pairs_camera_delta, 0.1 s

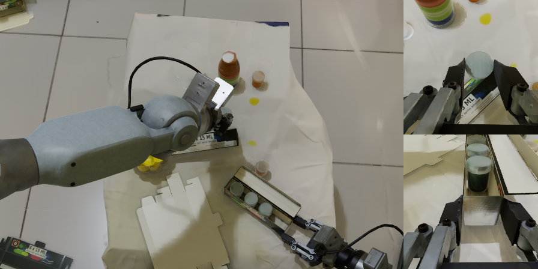R 177 198 1160, -76 -38 53, 60 -72 34, 36. L 51 -48 1156, 35 -9 93, 80 55 -25, 30. Camera 1113, 0 -41 -91

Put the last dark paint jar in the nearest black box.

R: position x=+0 y=+0 z=+0 rotation rx=+0.1 ry=-0.1 rz=+0.0 grip=-4 | L: position x=+18 y=+25 z=-12 rotation rx=-0.3 ry=+0.6 rz=+0.8 grip=-15
